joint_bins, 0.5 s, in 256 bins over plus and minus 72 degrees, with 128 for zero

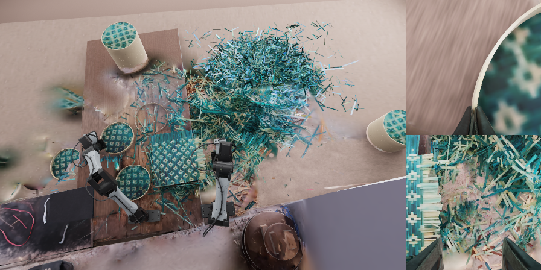R joints -12 76 98 -83 -7 -12, 274 -267 315, 50 2 -87, 4 -100 0, 49. L joints 32 131 104 -31 6 9, 490 521 66, 51 20 -83, 37 -93 1, 3. Camera -26 -201 1453, 34 1 -94, -8 -100 -5

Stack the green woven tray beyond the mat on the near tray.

128 128 128 128 128 128 129 139 91 94 115 144 157 0
